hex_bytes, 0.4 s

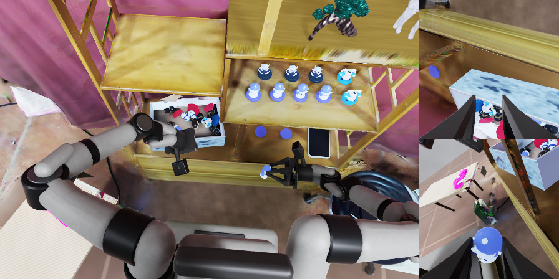R 211 1014 339, -95 27 15, 27 49 83, 29. L -46 991 408, 44 90 9, -90 44 -6, 26. Camera 1135, 1 91 41, 100 -1 0

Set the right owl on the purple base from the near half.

7EE9EA76951F7FD792BBD5A593283C60F80B500B73
